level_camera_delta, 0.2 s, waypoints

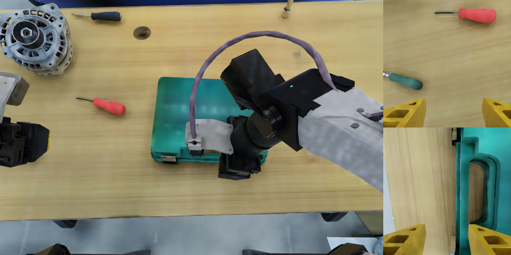R 55 490 146, -34 94 -3, 6 5 100, 37. L -294 413 167, 7 90 44, 98 1 -18, 50. Camera 578, -1 92 40, 100 1 0

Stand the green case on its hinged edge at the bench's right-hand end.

R495496510504499499501 L499496505504505497499
